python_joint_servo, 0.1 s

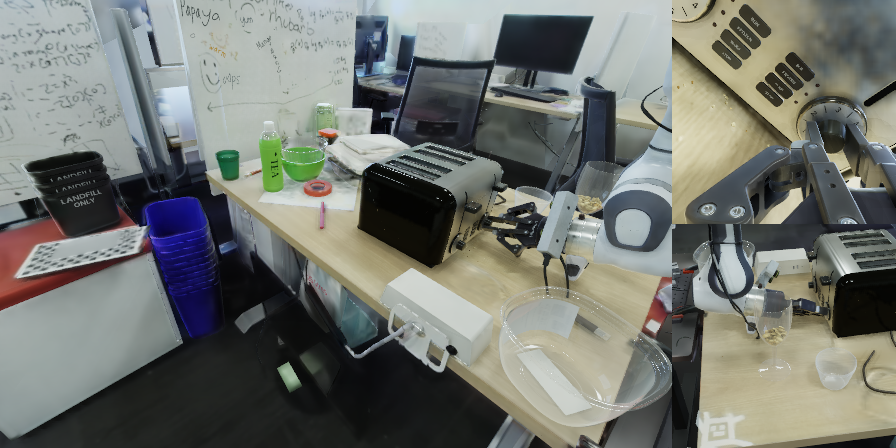R joints -20 39 -13 -138 144 105 -35, 541 -220 49, 96 4 -28, 22 -71 67, 23. Camera 263 514 468, 65 -54 -54, -63 -78 3
arm.servo_j([-0.354, 0.680, -0.232, -2.404, 2.518, 1.836, -0.618])
arm.gripper.move(0.023)

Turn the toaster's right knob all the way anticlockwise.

arm.servo_j([-0.331, 0.673, -0.250, -2.400, 2.515, 1.858, -0.707])
arm.gripper.move(0.004)
